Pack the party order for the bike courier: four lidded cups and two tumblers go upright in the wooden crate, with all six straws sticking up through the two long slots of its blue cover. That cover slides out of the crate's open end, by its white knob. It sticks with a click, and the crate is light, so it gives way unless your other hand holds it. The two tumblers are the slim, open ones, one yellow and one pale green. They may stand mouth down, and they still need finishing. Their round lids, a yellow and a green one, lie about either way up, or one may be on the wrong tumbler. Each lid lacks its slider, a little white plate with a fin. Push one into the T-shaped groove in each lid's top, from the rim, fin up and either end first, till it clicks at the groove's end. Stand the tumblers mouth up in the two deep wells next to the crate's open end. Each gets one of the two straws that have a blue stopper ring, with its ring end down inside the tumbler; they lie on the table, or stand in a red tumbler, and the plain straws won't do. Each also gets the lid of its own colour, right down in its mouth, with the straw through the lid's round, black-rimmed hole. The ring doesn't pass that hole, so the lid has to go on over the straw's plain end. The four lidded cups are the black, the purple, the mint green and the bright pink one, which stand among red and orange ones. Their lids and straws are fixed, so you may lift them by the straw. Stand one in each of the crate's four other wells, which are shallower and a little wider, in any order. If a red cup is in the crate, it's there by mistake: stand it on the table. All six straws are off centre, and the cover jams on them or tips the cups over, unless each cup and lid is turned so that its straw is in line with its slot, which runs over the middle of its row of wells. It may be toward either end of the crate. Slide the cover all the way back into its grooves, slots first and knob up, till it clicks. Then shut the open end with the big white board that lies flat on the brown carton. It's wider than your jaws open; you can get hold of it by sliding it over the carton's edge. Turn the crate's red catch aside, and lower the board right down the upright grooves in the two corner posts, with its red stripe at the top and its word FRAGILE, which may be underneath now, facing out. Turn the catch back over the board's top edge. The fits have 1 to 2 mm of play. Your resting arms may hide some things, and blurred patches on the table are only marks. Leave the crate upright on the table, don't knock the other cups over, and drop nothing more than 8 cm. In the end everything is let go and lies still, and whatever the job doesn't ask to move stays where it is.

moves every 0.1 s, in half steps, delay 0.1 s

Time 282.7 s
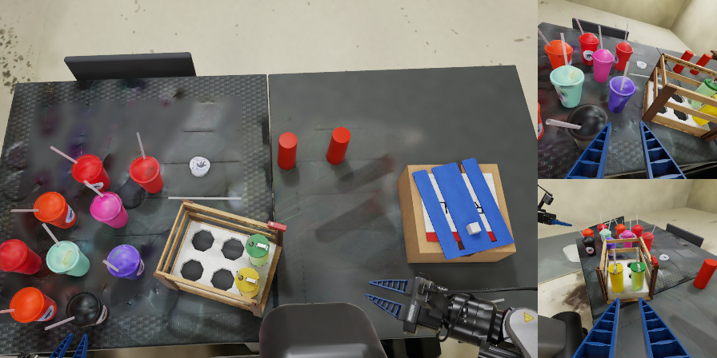C568 R549748287412534534536500593023e623699203 L392769266519537591596472491033e428721167

L421540493494460487500
L436534495495468489500
L459524497497478493500
L475516499498488496500
L491508500
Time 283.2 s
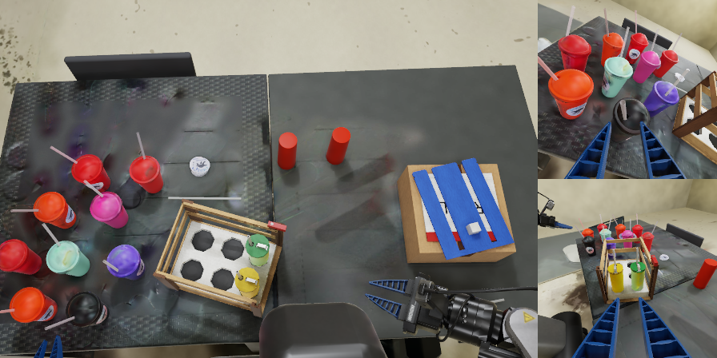C568 R549748287412534534536500593023e623699203 L373779264492541591590463524033e428724168

L497502499
hold
hold
L502506508499496498500
L502510514
L508516525500496500500
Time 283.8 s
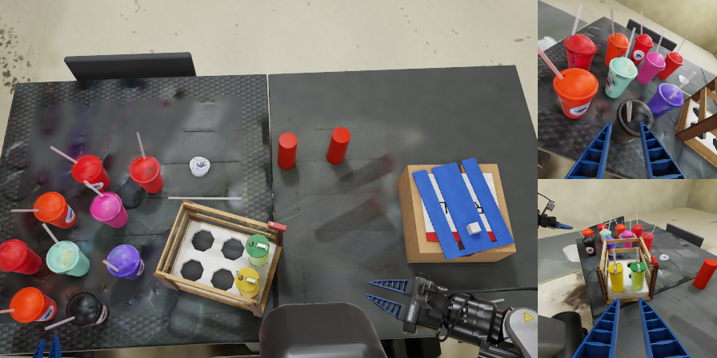C568 R549748287412534534536500593023e623699203 L372780265490542590588462527033e428724168

L507520534500492500500
L506518537
L503516534
L499512529
L500512522
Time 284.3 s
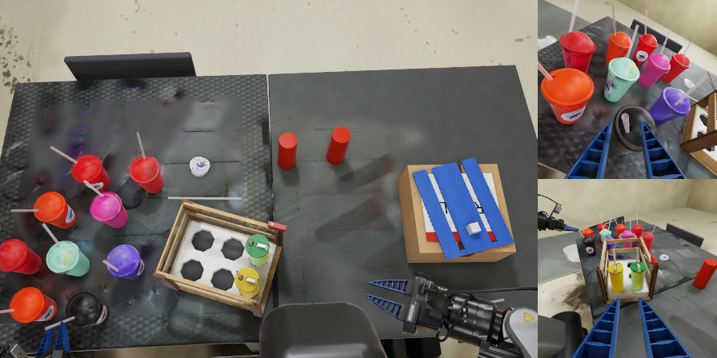C568 R549748287412534534536500593023e623699203 L372784272486542590587462531033e426727170

L499506512
L500502504
hold
hold
L500502500500500500467
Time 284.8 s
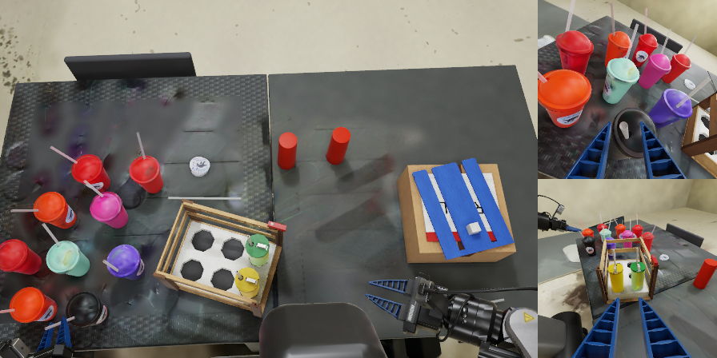C568 R549748287412534534536500593023e623699203 L372785275487542590587462530033e424728171

L500502500500500500467
L500502500500500500481
hold
hold
hold
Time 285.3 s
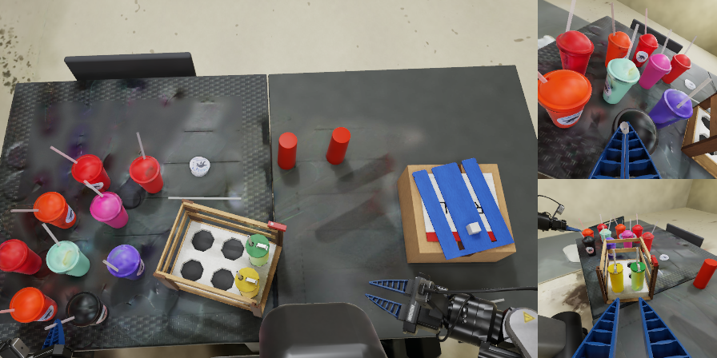C568 R549748287412534534536500593023e623699203 L372785275487542590587462531000e424727171

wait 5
L502488499
L502476499
L501448502500502500500
L500428504
L518418516501520502500
L540418523501536502500
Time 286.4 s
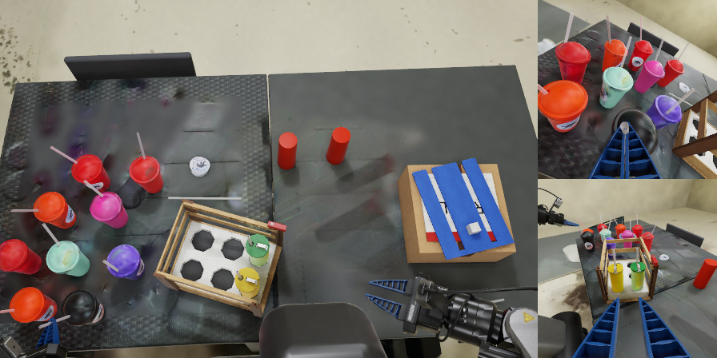C568 R549748287412534534536500593023e623699203 L373775275490542590588462528000e422720169

L559416540500544500500
L575416551500546500500
L584418564503548501500
L582424570502546499500
L573428587502544499500
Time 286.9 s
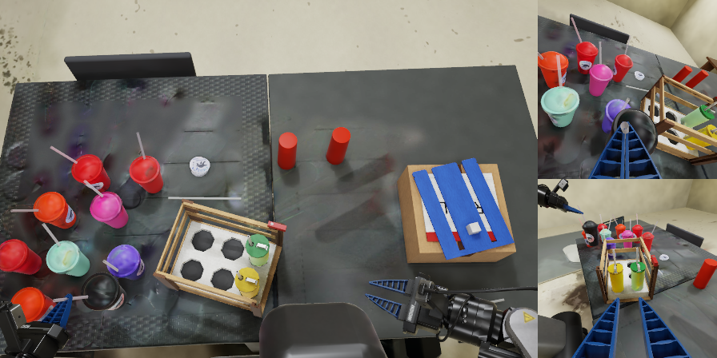C568 R549748287412534534536500593023e623699203 L391755287526542587592461491001e408710176

L562434597503542501500
L556438604503538501500
L555442607503538501500
L569450602503538501500
L578458598501536502500
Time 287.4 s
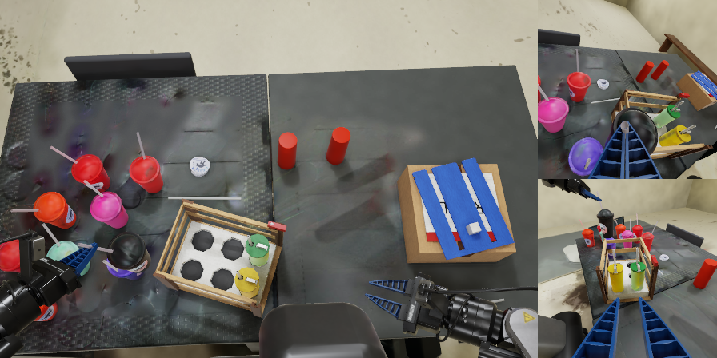C568 R549748287412534534536500593023e623699203 L404741309553541574584461462000e389705197

L594470586500538500500
L602478580500538500500
L599488564500534500500
L557490535501518502500
L551492529502516499500
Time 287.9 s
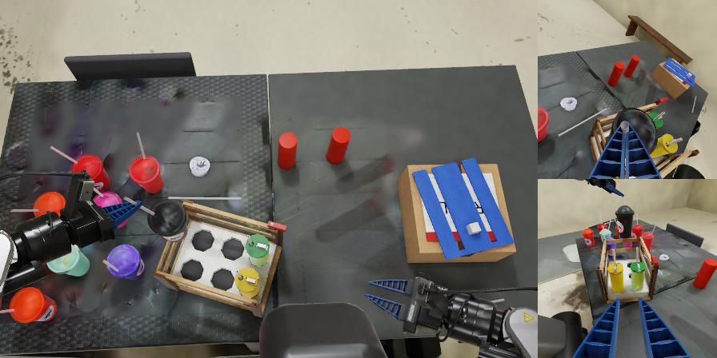C568 R549748287412534534536500593023e623699203 L428735331574542553567462436000e382695231

L543494526502514499500
L544506523502518499500
L539520521500518500500
L527542514499512498500
L512552507
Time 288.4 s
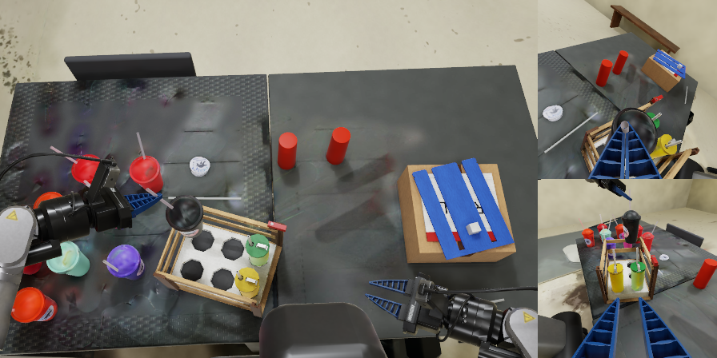C568 R549748287412534534536500593023e623699203 L437739336580543542558462428000e384702243

L503564501
L502564499
L502566499
L502566499
L501548502
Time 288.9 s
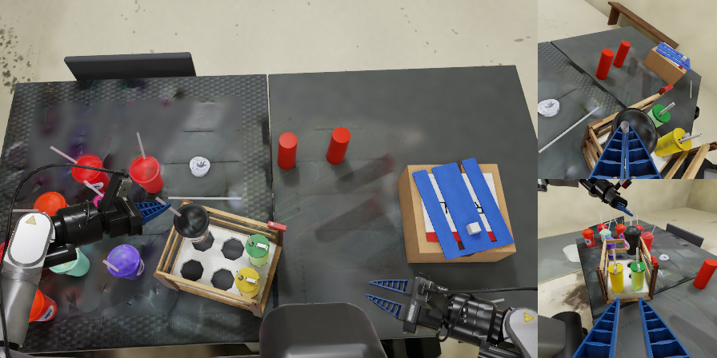C568 R549748287412534534536500593023e623699203 L439755336581542541557462427000e386712245

L501532502
L501512502
hold
L503496501
L503496501
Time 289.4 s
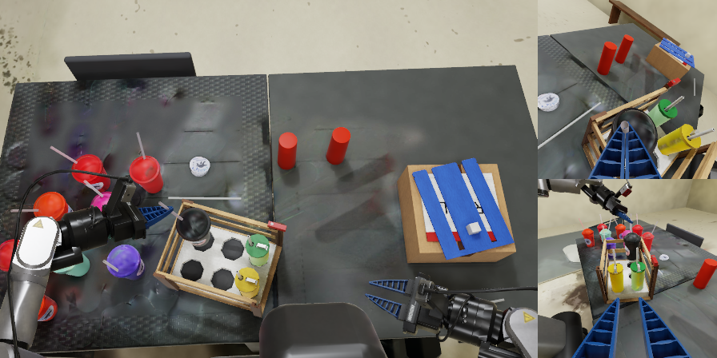C568 R549748287412534534536500593023e623699203 L439763337581542541557461427000e387718246

L503496501
L503496501
L503496501
L500496500
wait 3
L497510499501498497500
L496520495503498496500
L496542495
L497556499
L501548502
L503530507
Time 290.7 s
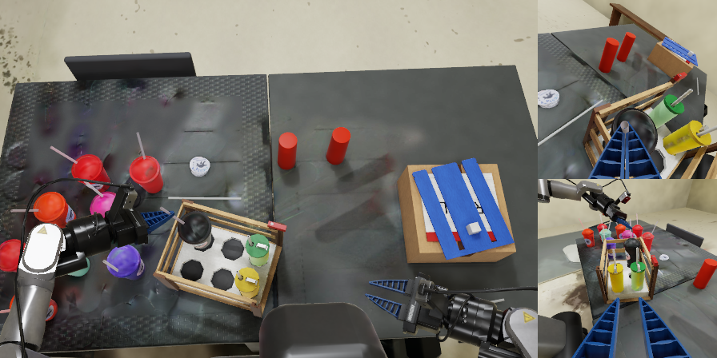C568 R549748287412534534536500593023e623699203 L438770336581540542557462427000e389723246

L503512507
L501506502
L500508500
L500516500
L502518499
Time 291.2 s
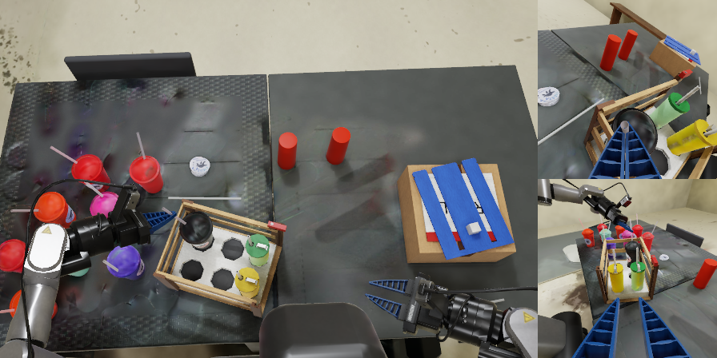C568 R549748287412534534536500593023e623699203 L438774337581540543557462427000e390725247

L500518500
L500510500
L502504499
hold
hold
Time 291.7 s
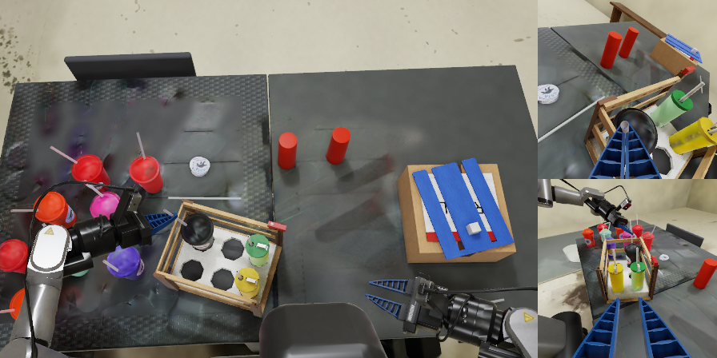C568 R549748287412534534536500593023e623699203 L438777337581540542557461427000e391727248

hold
hold
L499502498500500500532
L499502498500500500532
L500500500500500500522
L500500500500500500505
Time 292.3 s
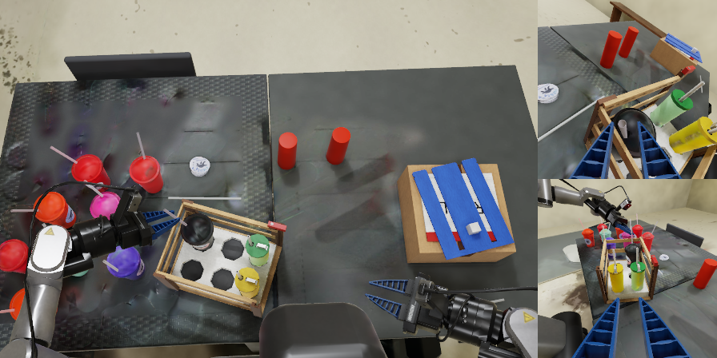C568 R549748287412534534536500593023e623699203 L438777337581540542557461427029e391727248

hold
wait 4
L492488497
L486478493
L474464488497496499500
L468458484497492499500
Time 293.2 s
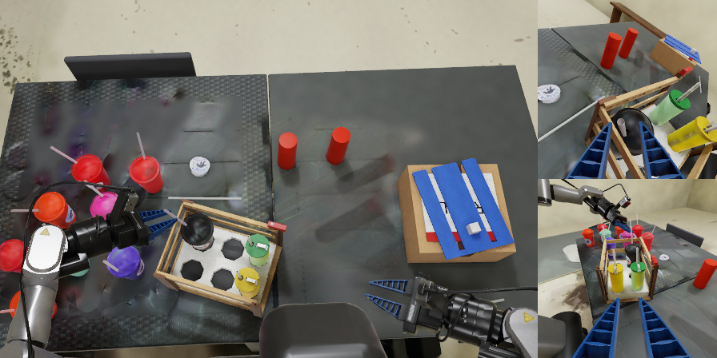C568 R549748287412534534536500593023e623699203 L436774336581540543557461428031e390725246

L467478487491472500500
L474500488481454498500
L478522482477448498500
L475530485477446498500
L480536490475446499500
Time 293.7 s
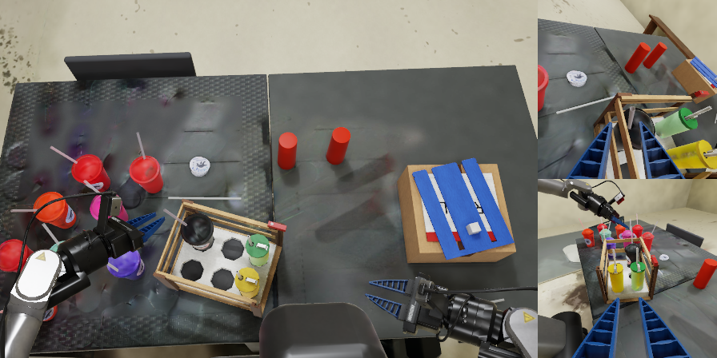C568 R549748287412534534536500593023e623699203 L429771334566544561575453453031e384715232

L483540497475446499500
L487540500478446500500
L497534504479454499500
L498520501487470500500
L488516503485462501500
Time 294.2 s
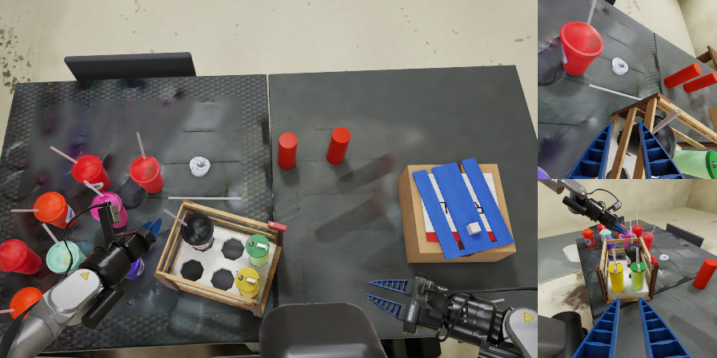C568 R549748287412534534536500593023e623699203 L425781335531558575584447507031e382698236

L483520501478450500500
L486514498475446499500
L486508493475446499500
L485500487476448500500
L483496484476448500500
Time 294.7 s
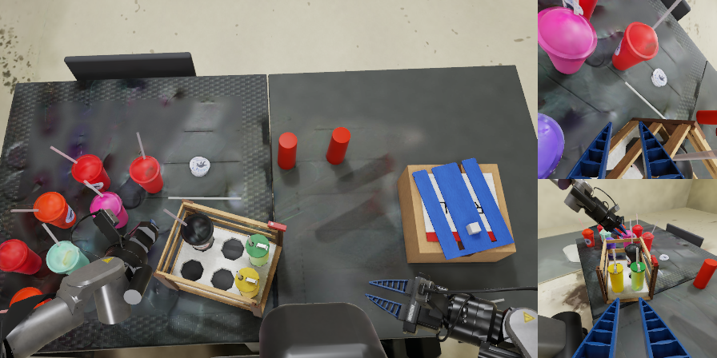C568 R549748287412534534536500593023e623699203 L418786333495574567568454557031e385695246

L484488481476448500500
L483484477476446500500
L479482475477446502500
L477482471475446503500
L479478470475446503500
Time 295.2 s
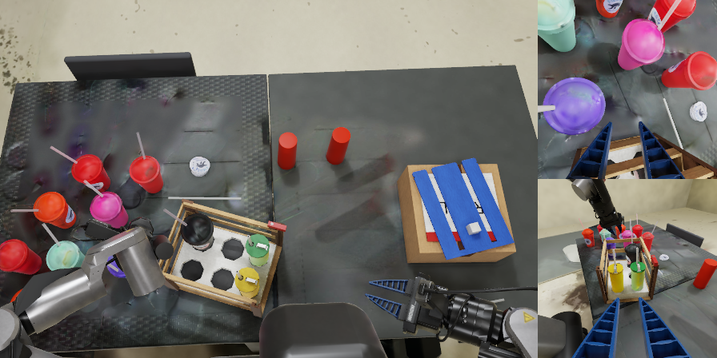C568 R549748287412534534536500593023e623699203 L412784324466587536530474592031e389700258

L478476468477446502500
L477476466477446502500
L476476463475446503500
L478476464478448504500
L480476467478452506500e525484534
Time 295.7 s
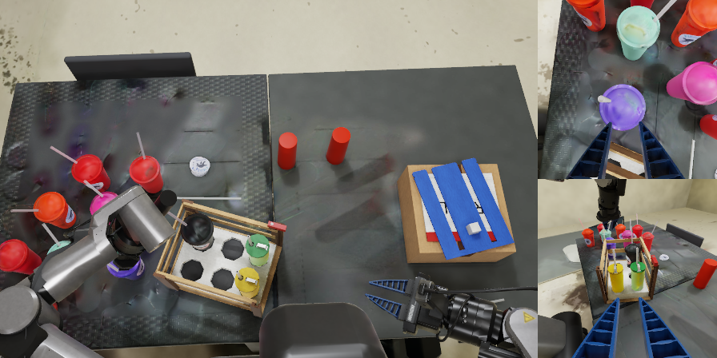C568 R549748287412534534536500593023e623699203 L406779315455589498486496599031e394704267

L487484477484466503500e519474526
L488486488491480504500
L495494494496490502500
hold
hold
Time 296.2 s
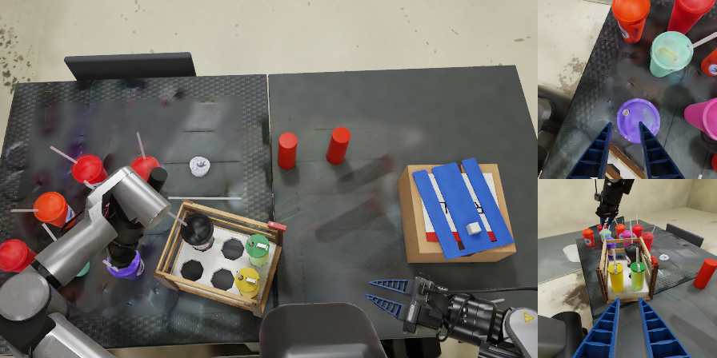C568 R549748287412534534536500593023e623699203 L402775309456586475460506591031e398701273

hold
L496512500
L492524497500496500500
L484536490
L481542487500496500500e496494495
L481536487e496486497
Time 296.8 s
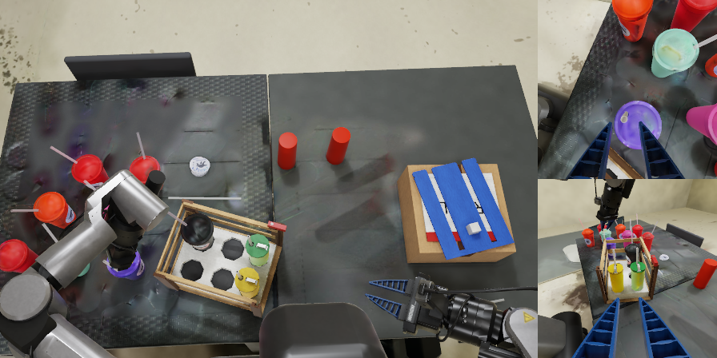C568 R549748287412534534536500593023e623699203 L401779309457586474458506591031e398702272

L481524489
L491514495
L496506497
L497500499
hold
